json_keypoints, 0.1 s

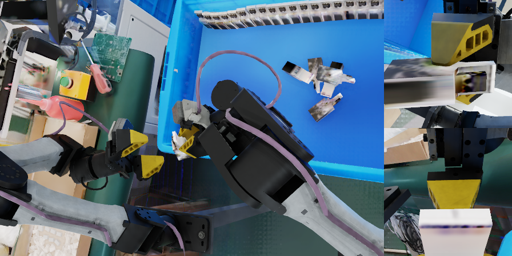R 194 190 215, -43 90 -5, 86 39 -33, 23. L 174 260 238, 32 -91 -28, 41 -14 90, 94. Camera 147 -192 882, 11 48 -87, 6 -88 -47
{"right": {"points": [245.4, 81.5, 221.4, 175.6, 181.4, 222.4, 212.5, 198.1, 208.1]}, "left": {"points": [136.1, 368.5, 271.7, 197.6, 252.1, 289.8, 151.0, 267.5, 186.5]}}

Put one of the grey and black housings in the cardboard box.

{"right": {"points": [245.4, 81.5, 221.4, 181.1, 183.9, 220.3, 207.0, 195.6, 210.2]}, "left": {"points": [143.1, 360.0, 262.0, 209.7, 246.5, 280.7, 161.3, 258.8, 177.8]}}
